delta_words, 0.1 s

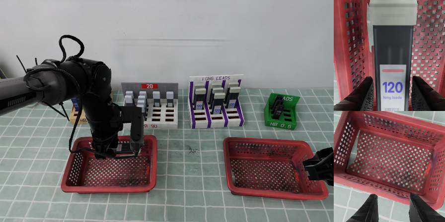R 262 358 203, -11 88 46, 97 0 23, 25. L -143 459 314, -1 100 2, 4 2 -100, 30. Camera 553, -1 73 68, 100 2 0

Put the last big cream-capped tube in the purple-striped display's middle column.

R left 19 up 10 away 10 tipnear 2 cw 7 tipleft 8 open 28 L right 13 up 12 away 7 tipaway 9 ccw 3 tipleft 2 close 19
